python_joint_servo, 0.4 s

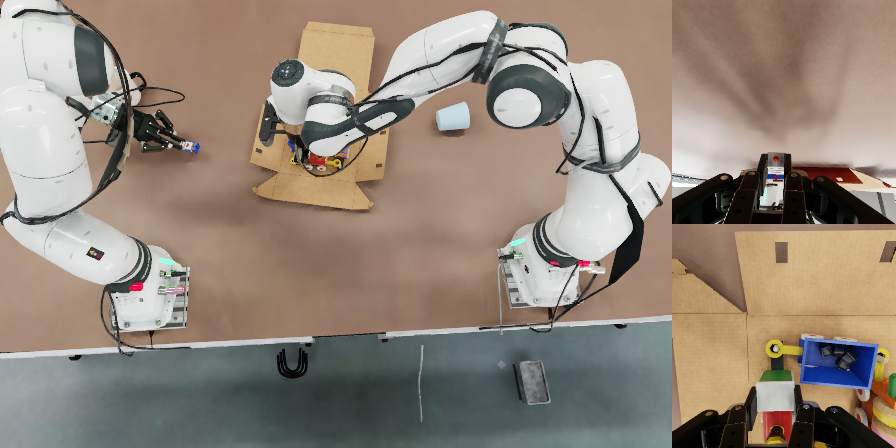R joints 40 43 28 -93 -24 129 -2, 303 84 65, -1 -2 -100, 98 -17 -1, 37. L joints -32 31 44 -137 -65 101 -11, 369 451 49, -21 -76 -61, 96 -27 0, 19. Camera -255 16 1139, 31 0 -95, -6 -100 -1
right.servo_j([0.690, 0.754, 0.490, -1.628, -0.425, 2.251, -0.035])
right.gripper.move(0.037)
left.servo_j([-0.554, 0.548, 0.767, -2.393, -1.139, 1.754, -0.189])
left.gripper.move(0.019)

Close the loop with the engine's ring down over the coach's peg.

right.servo_j([0.663, 0.719, 0.500, -1.707, -0.425, 2.297, -0.030])
right.gripper.move(0.000)
left.gripper.move(0.018)
